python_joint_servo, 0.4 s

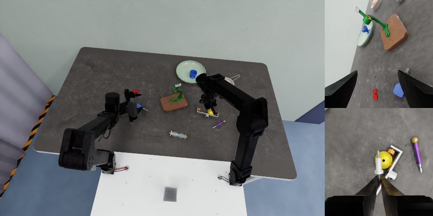R joints 27 111 89 -64 15 97, 362 -179 70, 12 -20 -97, -95 -32 -5, 6. L joints -1 69 25 16 35 78, 329 194 114, 68 -59 -43, -61 -13 -78, 70. Camera -181 40 911, 52 3 -86, 9 -100 1
right.servo_j([0.469, 1.932, 1.555, -1.125, 0.261, 1.690])
right.gripper.move(0.006)
left.servo_j([-0.019, 1.211, 0.440, 0.283, 0.615, 1.370])
left.gripper.move(0.070)

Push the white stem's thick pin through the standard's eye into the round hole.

right.servo_j([0.531, 1.702, 1.326, -1.002, 0.401, 1.577])
right.gripper.move(0.000)
left.servo_j([-0.223, 1.202, 0.604, 0.043, 0.509, 1.178])
left.gripper.move(0.029)
